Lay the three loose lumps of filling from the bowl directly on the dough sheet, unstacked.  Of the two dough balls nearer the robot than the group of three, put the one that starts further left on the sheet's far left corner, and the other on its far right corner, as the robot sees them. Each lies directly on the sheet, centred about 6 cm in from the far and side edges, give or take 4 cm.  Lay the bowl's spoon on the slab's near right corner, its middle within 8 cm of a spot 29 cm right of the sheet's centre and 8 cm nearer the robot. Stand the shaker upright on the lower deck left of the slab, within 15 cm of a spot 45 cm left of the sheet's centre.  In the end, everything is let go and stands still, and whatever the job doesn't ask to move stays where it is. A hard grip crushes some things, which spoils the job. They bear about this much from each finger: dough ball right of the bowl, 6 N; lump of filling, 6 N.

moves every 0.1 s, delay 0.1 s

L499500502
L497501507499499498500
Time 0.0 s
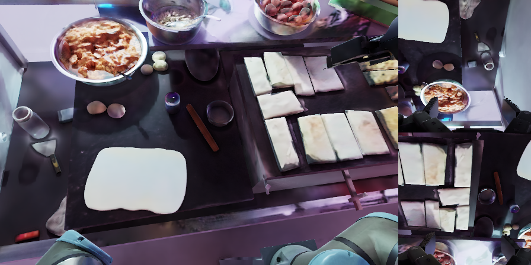C563 R579589336492589545401500483087 L399586309493588547401499488088

L495502516498497495500
L492504526496495492500
L491508537495493491500
L491514547493492489500
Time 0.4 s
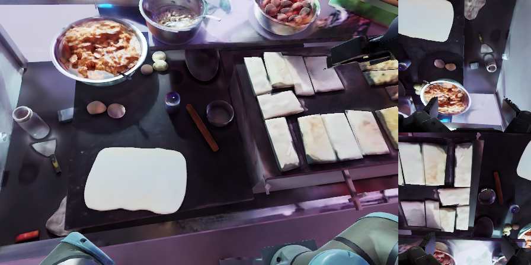C563 R579589336492589545401500483087 L397587315497590544401505484088

L494520556492491489500
L497528565490490488500
L504538573489489489500
L512548580487488490500
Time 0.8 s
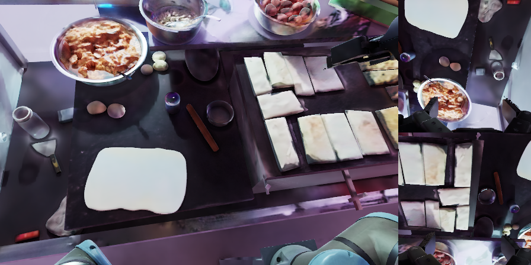C563 R579589336492589545401500483087 L396595336505594534406516471088

L522559583486487492500
L532568584486487493500
L542578581486487495500
L551584576486487497500
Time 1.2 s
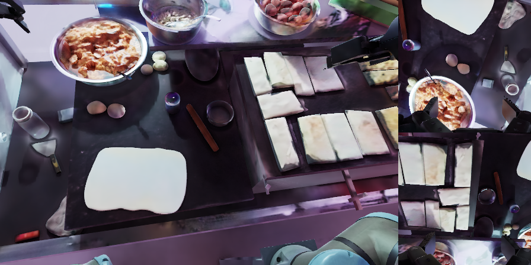C563 R579589336492589545401500483087 L404616365511598519414519453088

L558589569486488499500
L563591559487488500500
L565590549489489501500
L563585538490490502500
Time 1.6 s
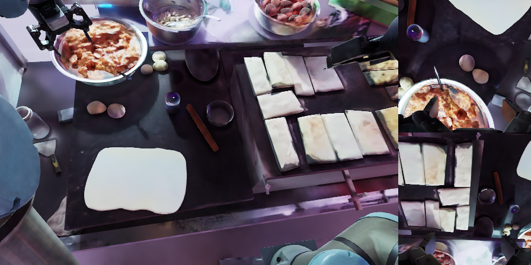C563 R579589336492589545401500483087 L425648389510599504422511438088

L557576528492492503500
L548564519493494503500
L537549512495495502500
L523530507497497501500
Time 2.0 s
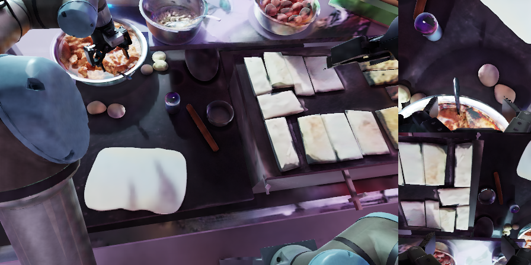C563 R579589336492589545401500483087 L444674398507600495429502430088

L511514503
L503504501
hold
hold
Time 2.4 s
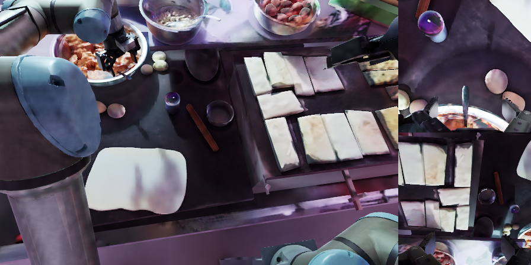C563 R579589336492589545401500483087 L449679399506600493430500429088

hold
L501507501500500500460
L501512502500500500460
L501517502500500500460
L501517501500500500468
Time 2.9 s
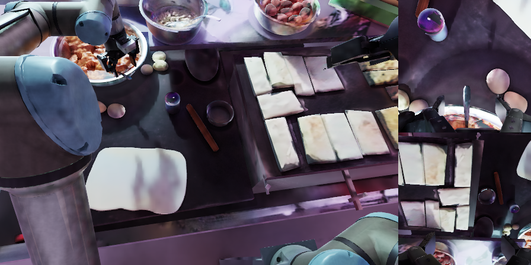C563 R579589336492589545401500483087 L449682400506600494430500429065

L501518500500499500483
L502517500500499500493
L502517500
L501514500
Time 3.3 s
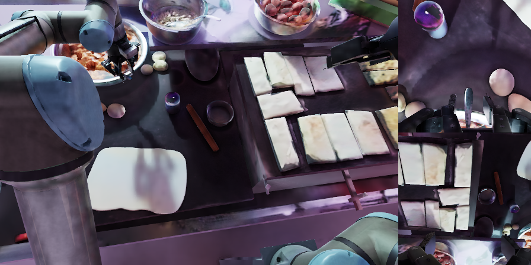C563 R579589336492589545401500483087 L449688400506600494431500428041

L500512500
L500507499500500500460
L500503499500500500460
L500501499500500500461
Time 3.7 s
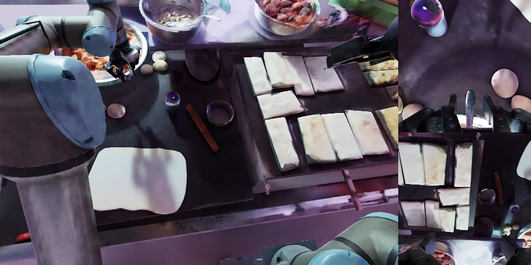C563 R579589336492589545401500483087 L449691400506600494431500428033

L500499500500500500475
L500499500500500500487
L500499500500500500487
L500499500500500500487
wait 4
L500494500
L500488500
L500487501
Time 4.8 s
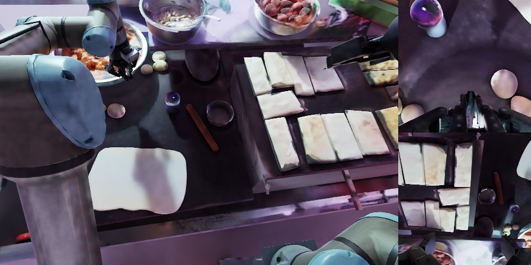C563 R579589336492589545401500483087 L449691400506600494431500428014

L501486500505500505490
L501486499510500510490
L502487498510500511490
L502488498510500511490
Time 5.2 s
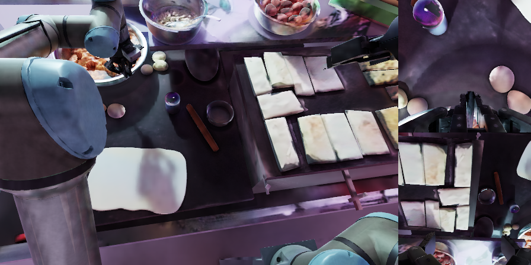C563 R579589336492589545401500483087 L450686400499600501431500428014

L502487499511500512490
L502487498511500511490
L502487498511500511490
L502487498511500512490
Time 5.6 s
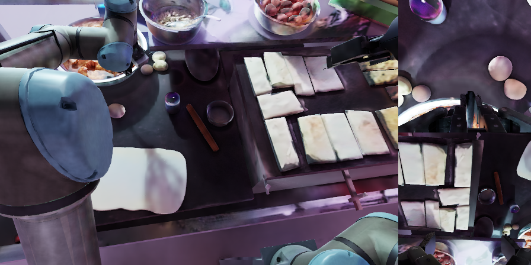C563 R579589336492589545401500483087 L450681400485598514431500428014

L503487498510500511490
L501493499505500506490
hold
hold
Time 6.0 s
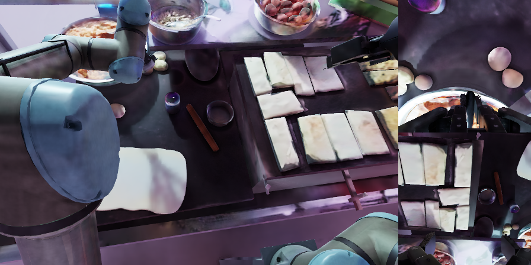C563 R579589336492589545401500483087 L451677399475594523431499428014

hold
L508503496500503500490
L529508485499511499490
L559515467498522499490
L586521446497532499490
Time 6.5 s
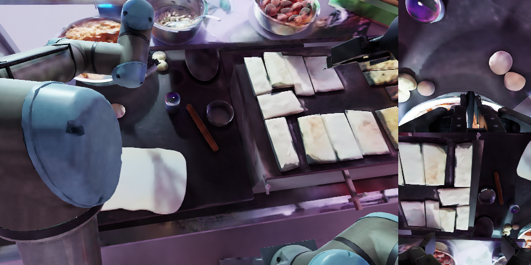C563 R579589336492589545401500483087 L457679396477594525425499434014

L603526425497541499490
L610528406497547499490
L607527390498551499490
L567516425499533499490
